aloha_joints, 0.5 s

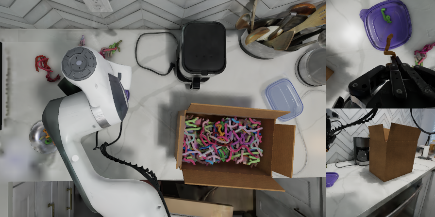R joints 22 26 8 -73 -3 102 70, 625 328 180, 0 1 -100, 65 76 1, 4. Camera 542 154 967, 3 -2 -100, 15 -99 3
[0.379, 0.460, 0.133, -1.269, -0.053, 1.775, 1.215, 0.05]

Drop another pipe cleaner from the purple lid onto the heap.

[0.272, 0.178, 0.090, -1.412, -0.009, 1.633, 1.072, 0.01]
